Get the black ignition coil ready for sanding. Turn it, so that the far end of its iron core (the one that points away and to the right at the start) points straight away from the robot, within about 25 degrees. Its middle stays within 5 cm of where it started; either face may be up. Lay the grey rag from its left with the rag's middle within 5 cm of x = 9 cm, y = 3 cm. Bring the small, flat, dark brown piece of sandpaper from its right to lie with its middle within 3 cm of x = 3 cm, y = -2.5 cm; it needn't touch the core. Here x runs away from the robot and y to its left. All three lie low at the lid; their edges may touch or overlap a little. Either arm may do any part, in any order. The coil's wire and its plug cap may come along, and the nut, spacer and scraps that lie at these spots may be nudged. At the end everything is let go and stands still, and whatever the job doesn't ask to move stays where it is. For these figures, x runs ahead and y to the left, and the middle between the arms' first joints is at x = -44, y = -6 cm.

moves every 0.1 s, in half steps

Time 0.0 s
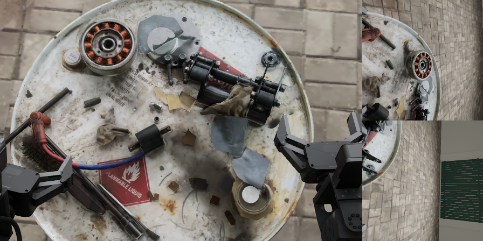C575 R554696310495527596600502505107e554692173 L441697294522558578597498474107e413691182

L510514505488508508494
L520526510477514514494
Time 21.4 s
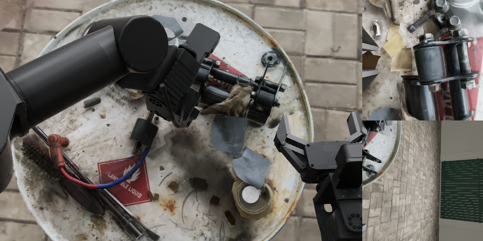C575 R554696310495527596600502505107e554692173 L495730314501600500586499450026e439639276

L493508511
L497510505e513512494
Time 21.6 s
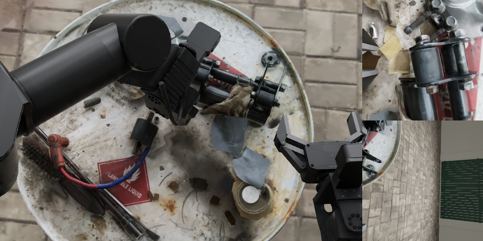C575 R554696310495527596600502505107e554692173 L495730315501600500586499448026e441638276

L495514504e511516494
L501516497
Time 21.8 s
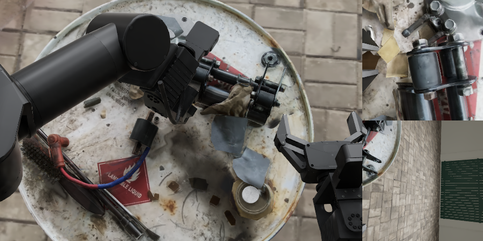C575 R554696310495527596600502505107e554692173 L494731316501600501586500448026e442640275

L500516500
L500512500
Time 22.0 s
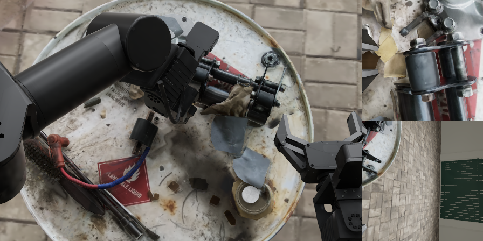C575 R554696310495527596600502505107e554692173 L494732317501600501586499448026e443640275

L497508499498500501514
L499504496498500501508
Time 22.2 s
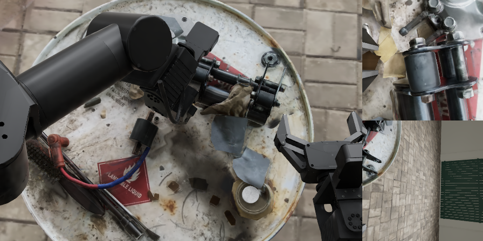C575 R554696310495527596600502505107e554692173 L494733317501600500586499448030e443640275

L497504497501500502505
L499504498
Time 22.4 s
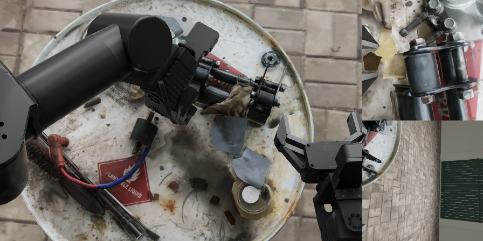C575 R554696310495527596600502505107e554692173 L494732317500600501586500448033e443640275

L499504496
hold
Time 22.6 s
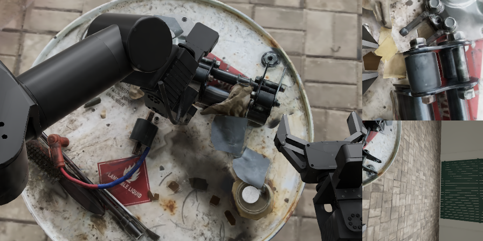C575 R554696310495527596600502505107e554692173 L494733316501600500586500448033e443640275

hold
hold
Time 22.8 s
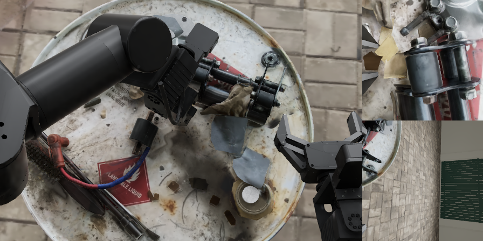C575 R554696310495527596600502505107e554692173 L494733316500600500586500448033e443641275

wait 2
L500482500
L502464499
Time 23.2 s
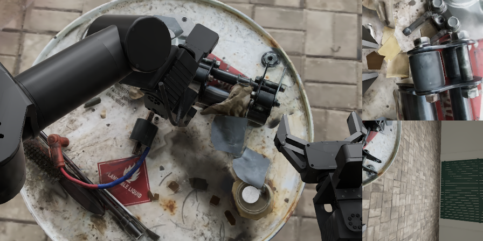C575 R554696310495527596600502505107e554692173 L494732315500600500586500448033e442640275

L503438501
L502422499
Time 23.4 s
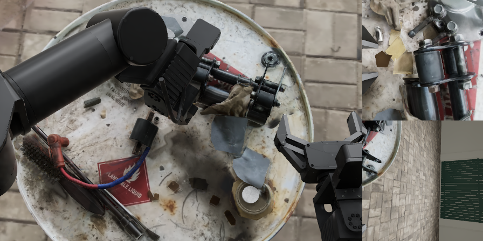C575 R554696310495527596600502505107e554692173 L494725315500600500586500449033e439638276

L497418490501500497518
L492418482501500497518
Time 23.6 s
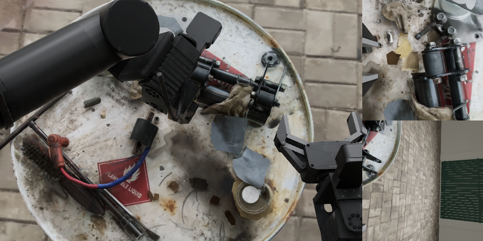C575 R554696310495527596600502505107e554692173 L494717313500600499586500449042e434635277

L486436477502500499529
L486450475502500499520e448492502
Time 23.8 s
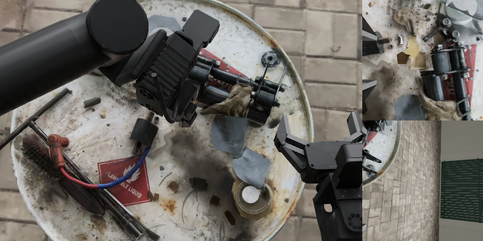C575 R554696310495527596600502505107e554692173 L492711310500600500586500449059e428633278

L493474483500502500512e470502499
L501492496
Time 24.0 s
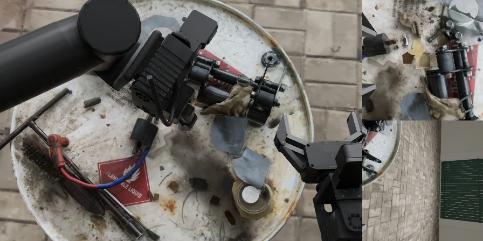C575 R554696310495527596600502505107e554692173 L492709309500600500586500448065e426633278

hold
hold
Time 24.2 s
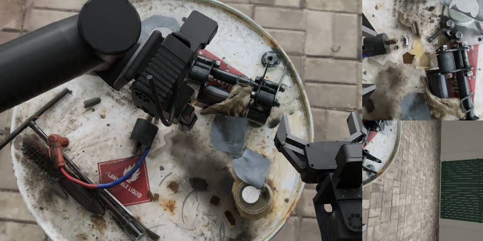C575 R554696310495527596600502505107e554692173 L492709309500600500586500448065e426633278

hold
hold
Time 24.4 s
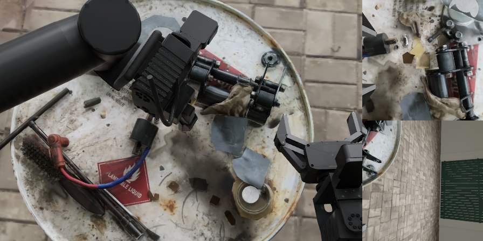C575 R554696310495527596600502505107e554692173 L492708309500600500586500448065e426633278

hold
hold
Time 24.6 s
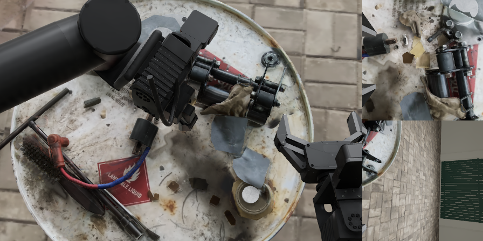C575 R554696310495527596600502505107e554692173 L492708309500600500586500448065e426633278

hold
hold
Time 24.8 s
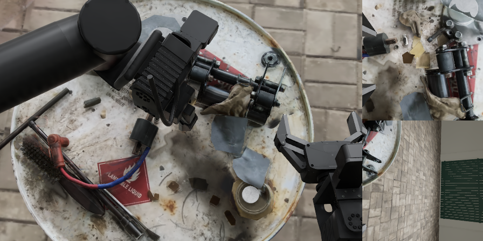C575 R554696310495527596600502505107e554692173 L492708309500600500586500448065e426633278

hold
hold
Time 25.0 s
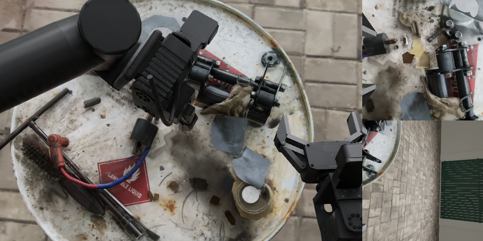C575 R554696310495527596600502505107e554692173 L492708309500600500586500448065e426633278

hold
hold
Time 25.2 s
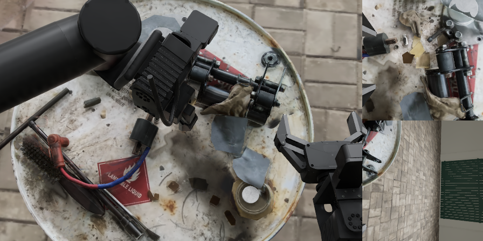C575 R554696310495527596600502505107e554692173 L492708309500600500586500448065e426633278

done
